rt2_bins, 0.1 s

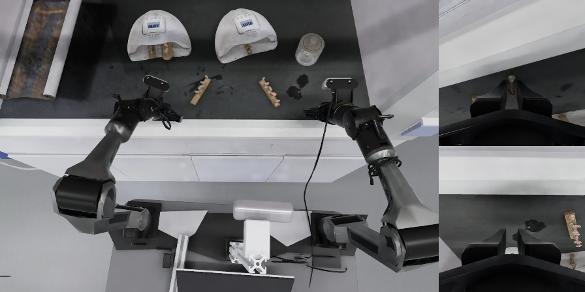R 331 -249 97, 53 3 -85, -6 100 1, 14. L 345 238 23, 45 -16 -88, 35 94 0, 14. Camera -44 40 852, 31 2 -95, 5 -100 0

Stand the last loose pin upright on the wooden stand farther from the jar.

0 128 128 128 128 128 128 212 128 128 129 128 128 128 245
